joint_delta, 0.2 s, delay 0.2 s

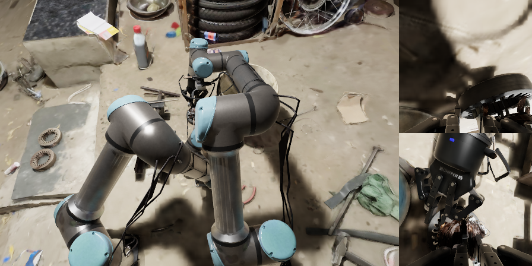R joints 94 -50 69 -96 -82 -8, 663 -55 89, -24 13 -96, -18 97 17, 14. L joints 36 -43 109 -201 -56 -11, 637 -115 22, 80 -14 -58, 34 91 25, 27. Camera -120 -47 1004, 56 -2 -83, -7 -100 -2

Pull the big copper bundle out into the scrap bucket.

R502455410607476404486 L500500500500500500473
